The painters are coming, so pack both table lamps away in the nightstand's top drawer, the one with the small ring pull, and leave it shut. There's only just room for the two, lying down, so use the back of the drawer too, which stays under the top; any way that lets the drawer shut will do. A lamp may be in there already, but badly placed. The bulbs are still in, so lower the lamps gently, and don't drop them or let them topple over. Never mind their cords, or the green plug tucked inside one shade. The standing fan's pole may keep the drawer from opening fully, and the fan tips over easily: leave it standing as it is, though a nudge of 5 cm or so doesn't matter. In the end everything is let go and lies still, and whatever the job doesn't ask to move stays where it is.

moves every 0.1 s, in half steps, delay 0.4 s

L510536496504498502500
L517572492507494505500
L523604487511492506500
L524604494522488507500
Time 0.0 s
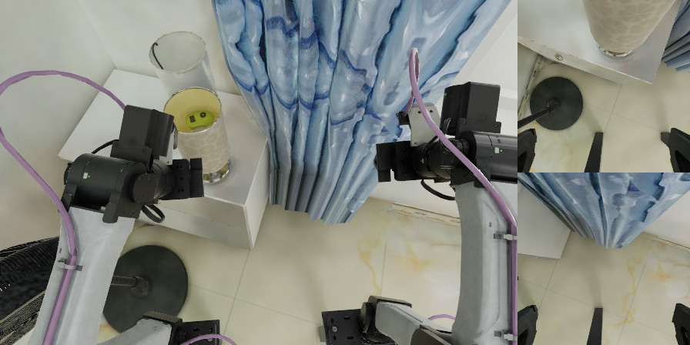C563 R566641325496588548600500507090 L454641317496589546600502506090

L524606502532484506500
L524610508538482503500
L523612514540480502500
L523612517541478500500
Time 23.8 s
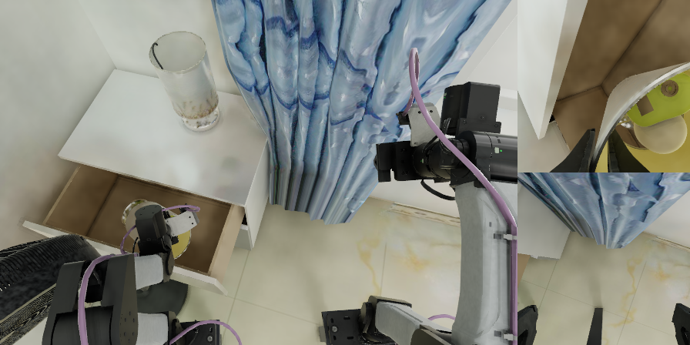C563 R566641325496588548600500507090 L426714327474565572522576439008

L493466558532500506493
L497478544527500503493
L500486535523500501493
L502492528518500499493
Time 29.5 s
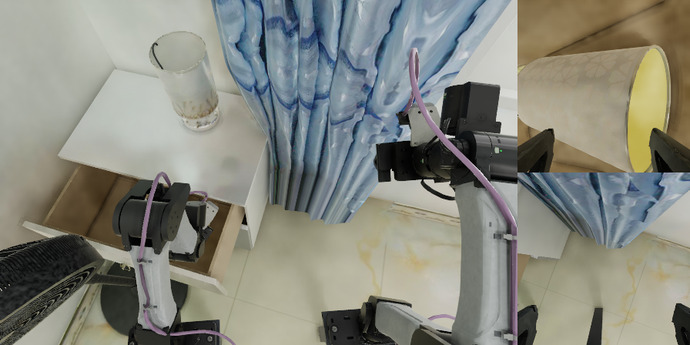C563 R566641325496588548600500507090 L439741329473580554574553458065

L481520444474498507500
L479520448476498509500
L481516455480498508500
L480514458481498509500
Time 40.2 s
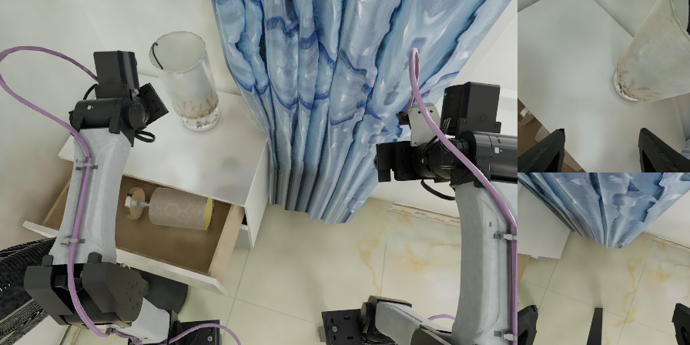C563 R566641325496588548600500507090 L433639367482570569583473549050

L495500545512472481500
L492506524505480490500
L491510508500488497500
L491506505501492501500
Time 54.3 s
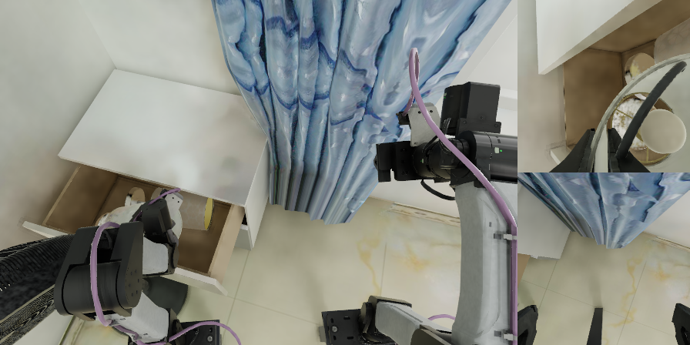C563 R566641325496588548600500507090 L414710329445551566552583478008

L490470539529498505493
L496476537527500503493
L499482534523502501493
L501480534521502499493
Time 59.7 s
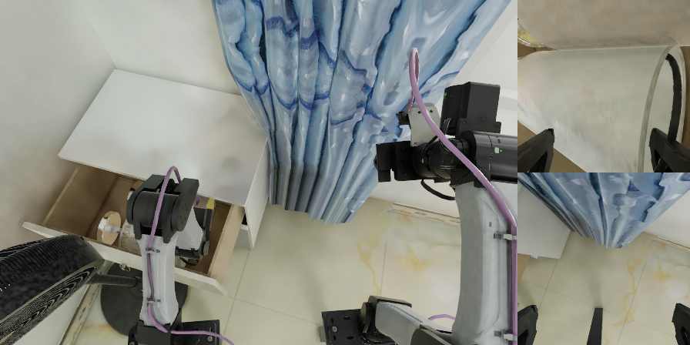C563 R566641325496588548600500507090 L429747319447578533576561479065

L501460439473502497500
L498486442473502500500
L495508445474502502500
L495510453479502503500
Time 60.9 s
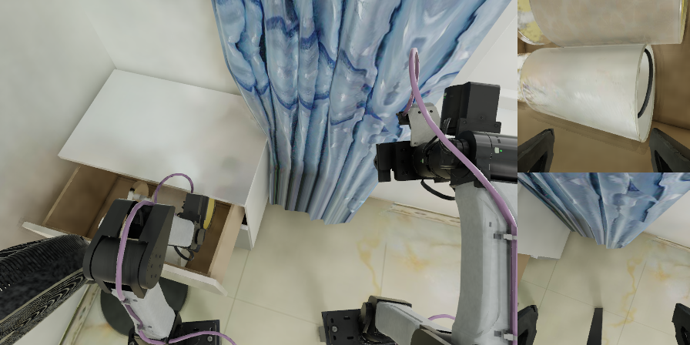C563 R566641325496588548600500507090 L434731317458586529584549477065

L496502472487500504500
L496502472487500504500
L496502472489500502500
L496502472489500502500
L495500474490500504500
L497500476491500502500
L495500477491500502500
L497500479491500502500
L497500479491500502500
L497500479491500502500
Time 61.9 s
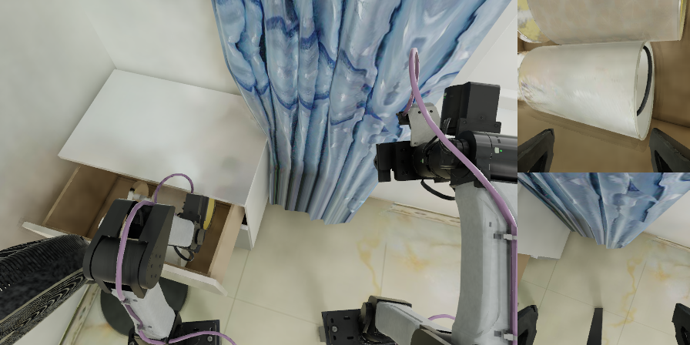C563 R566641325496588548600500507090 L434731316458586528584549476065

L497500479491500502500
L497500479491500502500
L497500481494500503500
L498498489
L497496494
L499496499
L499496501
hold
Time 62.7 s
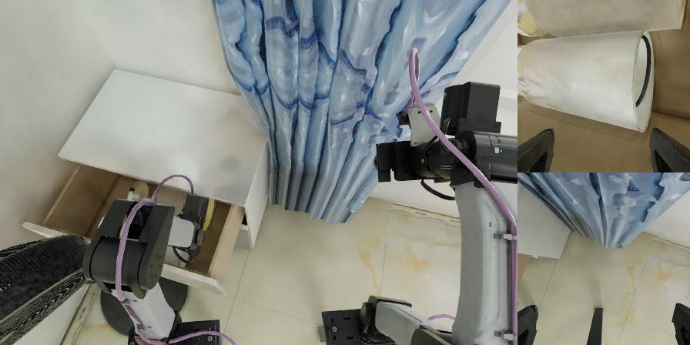C563 R566641325496588548600500507090 L434732314457587525584549474065

hold
L504462502497500494500
L510428505496500487500
L519400488492500477500
L524396464486500470500
L530424426473502465500
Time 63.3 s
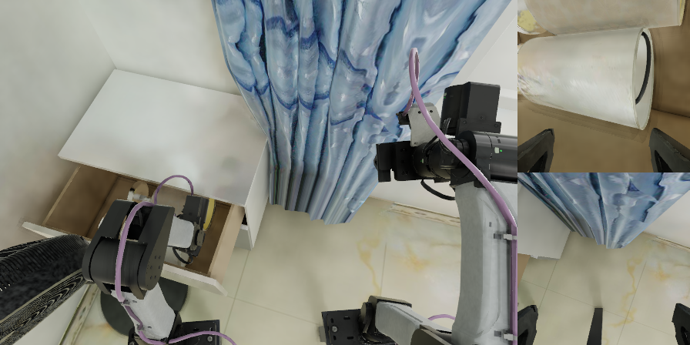C563 R566641325496588548600500507090 L434731313457587524584548474065

L534454401463504463500
L535474402463506466500
L537474404469504463500
L539468410476504462500
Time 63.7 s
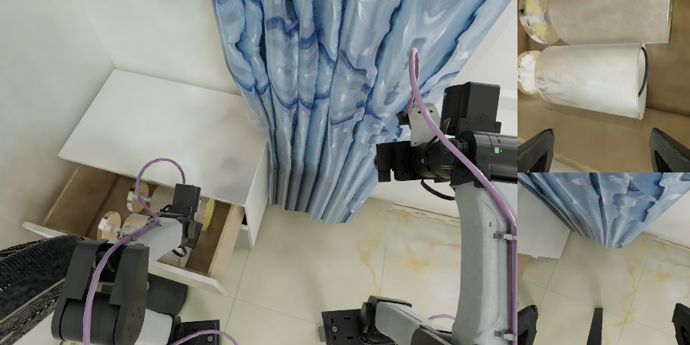C563 R566641325496588548600500507090 L436713314468591527589538477065

L536466415480502464500
L525486406476504471500
L511508394471504478500
L503520391471506483500
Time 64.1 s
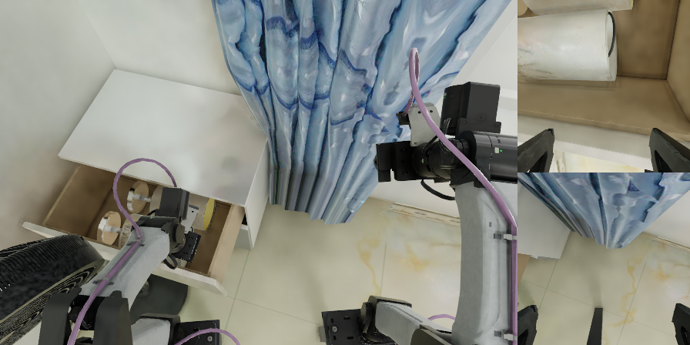C563 R566641325496588548600500507090 L440708302482597516594522474065

L503538402472506488500
L505550417474508489500
L506558427475508490500
L506568462486508494500
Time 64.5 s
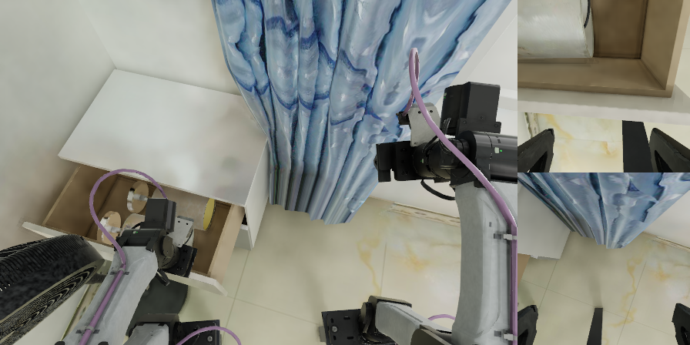C563 R566641325496588548600500507090 L441705290494599509596508475065

L504576499499508496500
L503578524507506496500
L510564561521506494500
L519550591534504493500
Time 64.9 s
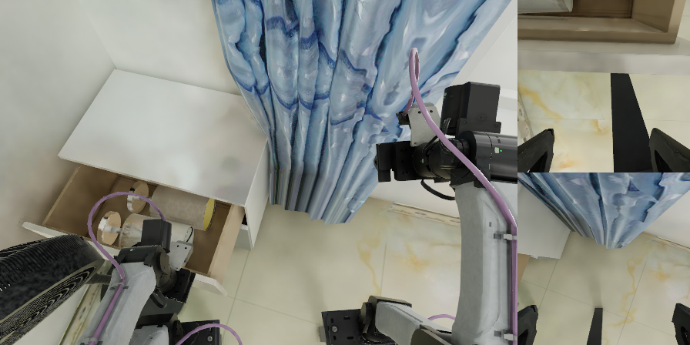C563 R566641325496588548600500507090 L441713275497600495597502474065

L523538604540504490500
L528522607542504489500
L531506610542502486500
L533492633550502486500
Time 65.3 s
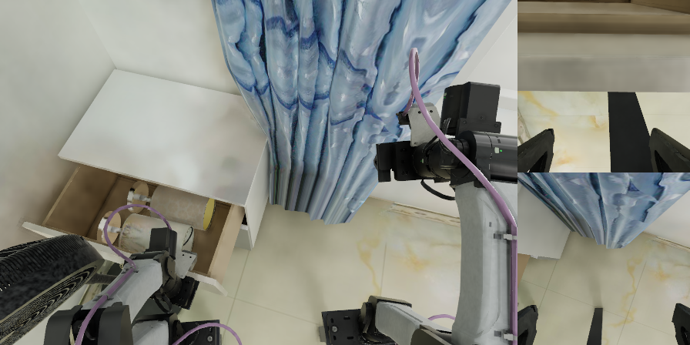C563 R566641325496588548600500507090 L441725276498600494596500473065

L538484653557500483500
L540478664562500481500
L534478643553500484500
L534474643554500485500
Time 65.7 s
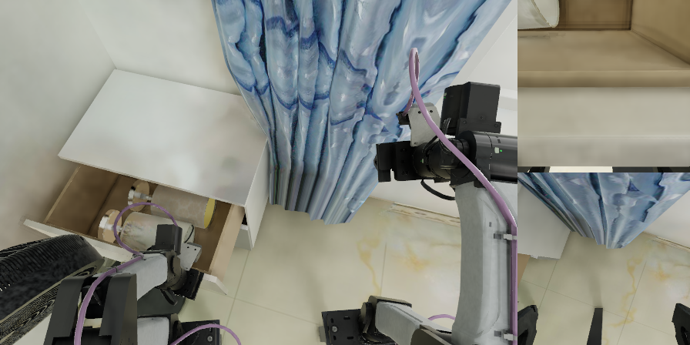C563 R566641325496588548600500507090 L443729282500600501596500471065

L535472647557500485500
L539472654560500483500
L540468659562502481500
L541464666564502481500
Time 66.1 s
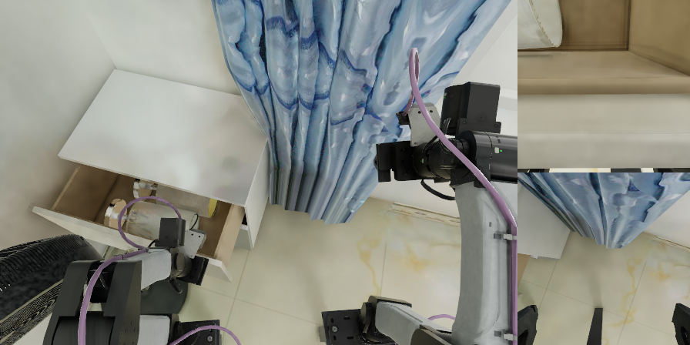C563 R566641325496588548600500507090 L447729293505599516596500471065

L535460642556502484500
L535458644557502485500
L535456642557500485500
L540454653563502483500
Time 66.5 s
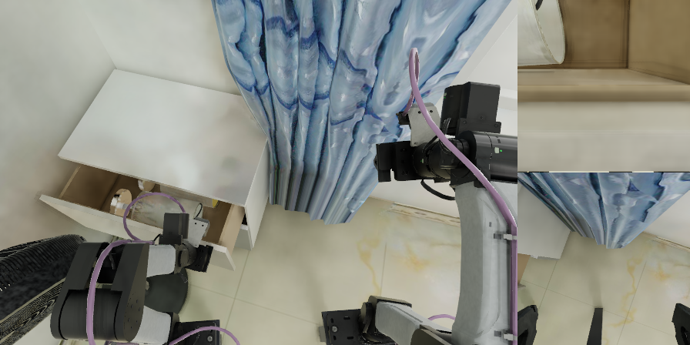C563 R566641325496588548600500507090 L450731304509595530596500471065

L535450636557502485500
L538440647562502484500
L538434645563502486500
L539430646564504484500
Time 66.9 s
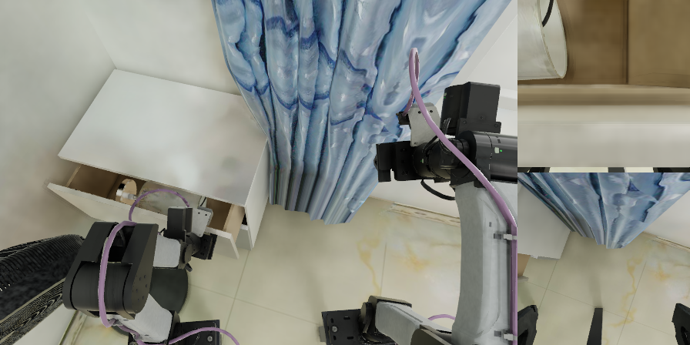C563 R566641325496588548600500507090 L453732315513590541596500471065

L532430626557504485500
L532424620557504485500
L531422616556504487500
L531426610554504488500
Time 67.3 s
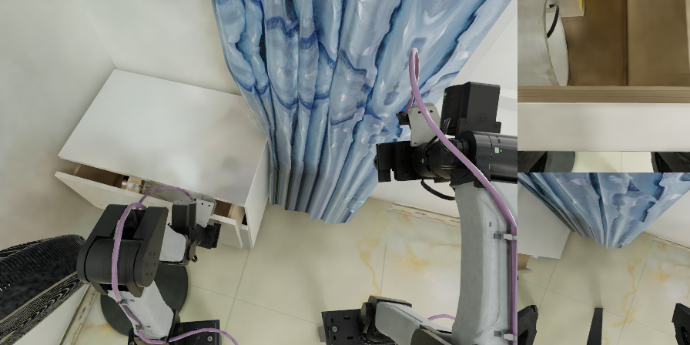C563 R566641325496588548600500507090 L456732326516583554596500472065

L527430597547504489500
L527428595547504489500
L526430590546504491500
L526434585544504489500
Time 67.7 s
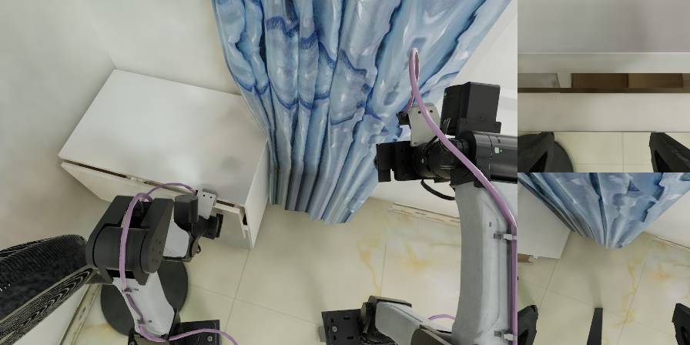C563 R566641325496588548600500507090 L458730334518576563596501472065

L525434580543504490500
L525434580543504490500
L524434579543504490500
L525434577540504490500
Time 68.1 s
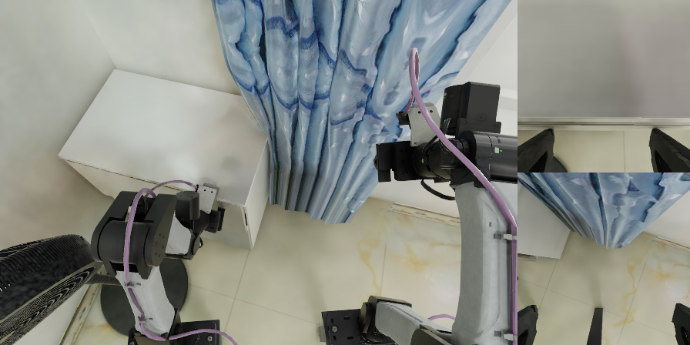C563 R566641325496588548600500507090 L459728338519571568596501472065

L523434572539504492500
L521434567536504492500
L521434567536504492500
L521434567536504492500
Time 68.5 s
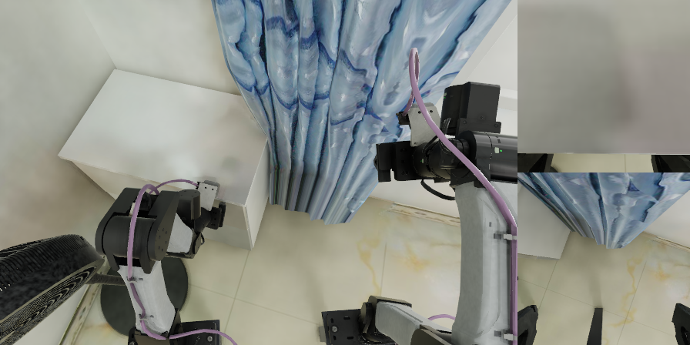C563 R566641325496588548600500507090 L460727341520568571596501472065

L521434567536504492500
L521434567536504492500
L521434567536504492500
L521434567536504492500
L514450542529504493500
L508468517523504495500
L500480492516502496500
L493494466506502497500
L492506453499502499500
L482474457496502501500
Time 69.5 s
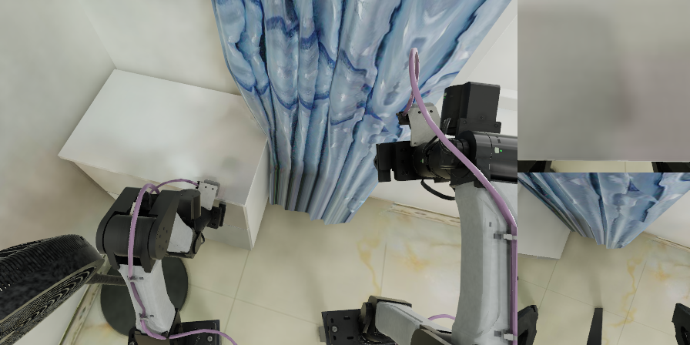C563 R566641325496588548600500507090 L460727341520567571596501472065

L472434466496500504500
L472406458488502505500
L480414434474506507500
L490452403460510507500
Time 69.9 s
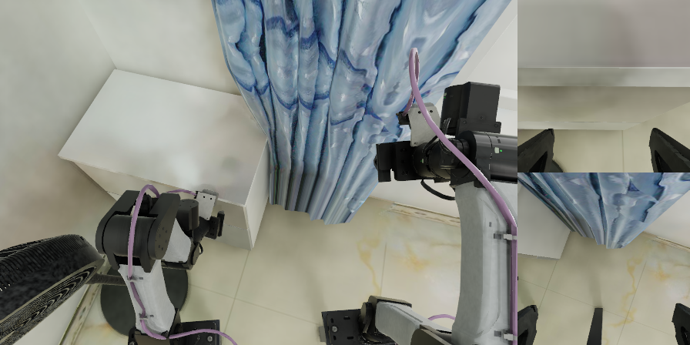C563 R566641325496588548600500507090 L458729333519570569596500472065

L496482389452510507500
L499508414457508504500
L502518446470508503500
L503518473482506501500
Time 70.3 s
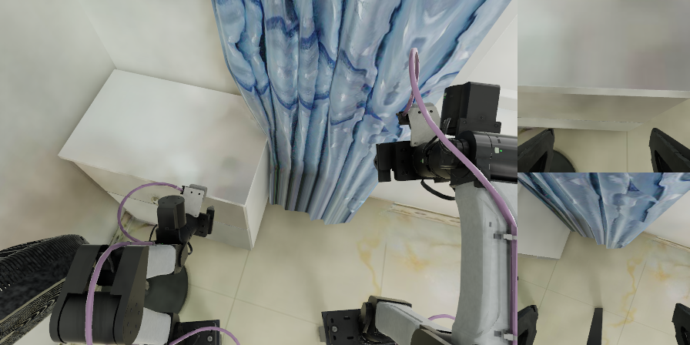C563 R566641325496588548600500507090 L453709328516570570597503475065

L503508492492506500500
L504498504500506500500
L505494512503506500500
L505492514504506499500
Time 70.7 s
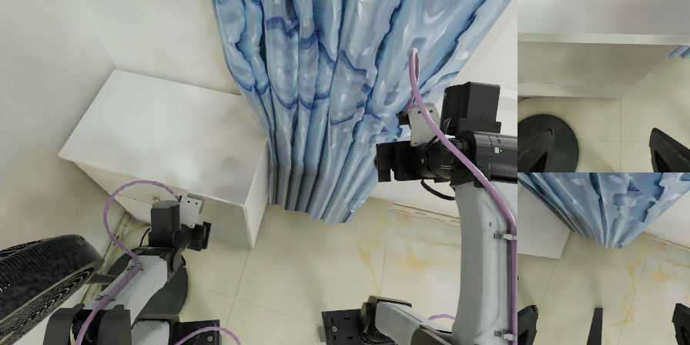C563 R566641325496588548600500507090 L453709317515580557597500474065

L505492514504506499500
L505492514504506499500
L505492514504506499500
L505492514504506499500
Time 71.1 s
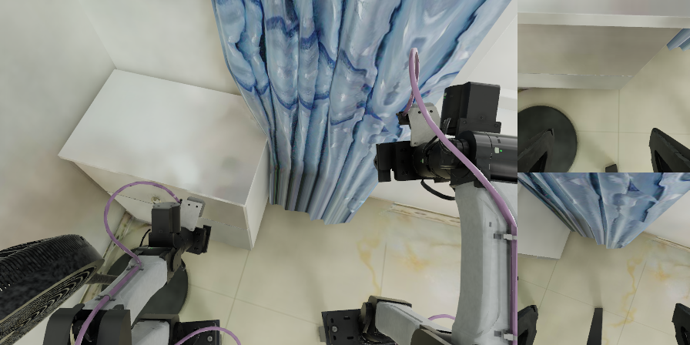C563 R566641325496588548600500507090 L452711315515582554597499474065

L505492514504506499500
L504492513506504500500
L502494509
L501494507
L501494507
L501494507
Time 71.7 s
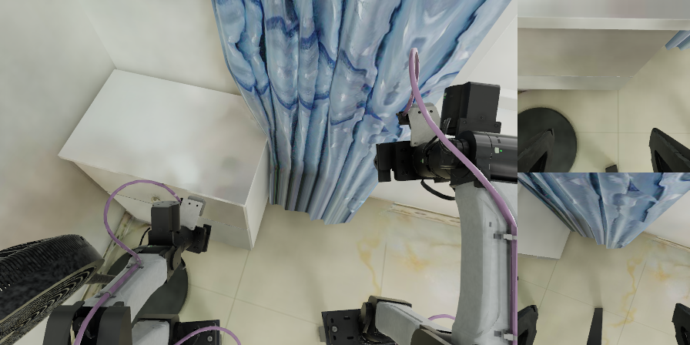C563 R566641325496588548600500507090 L453711316517582554596499472065

L501494507
L501494507
L501494507
L501496504
L500496503
L501498501
hold
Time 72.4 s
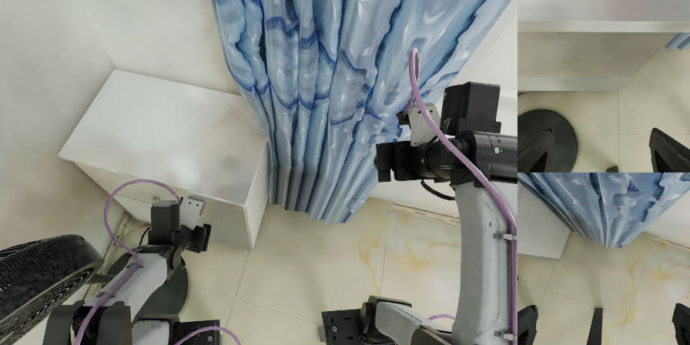C563 R566641325496588548600500507090 L453710317517582555596499472065

hold
hold
hold
hold
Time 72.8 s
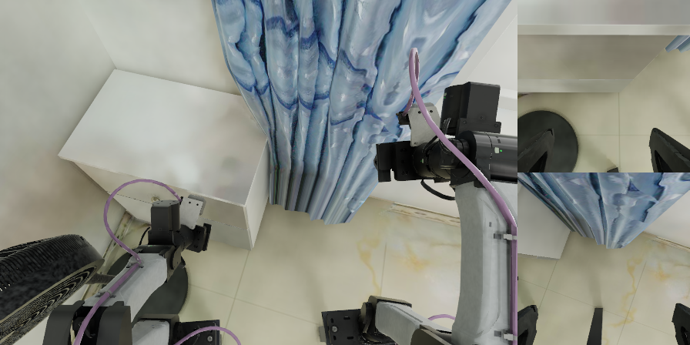C563 R566641325496588548600500507090 L453710317517582555596500471065

hold
hold
hold
hold
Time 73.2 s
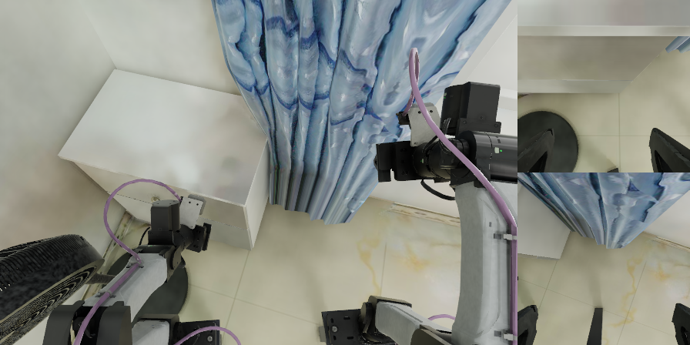C563 R566641325496588548600500507090 L453710317517581556596500471065

hold
hold
hold
hold
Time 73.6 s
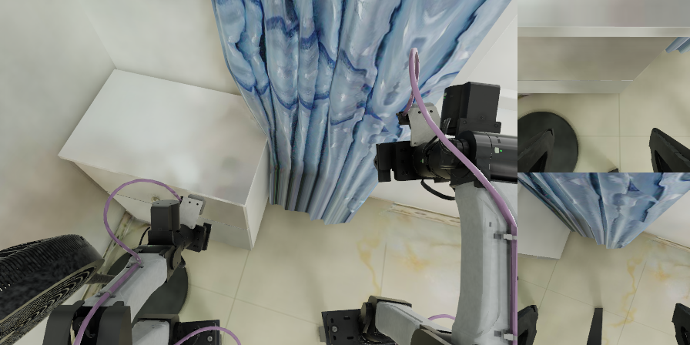C563 R566641325496588548600500507090 L453710317517581556596500471065

done
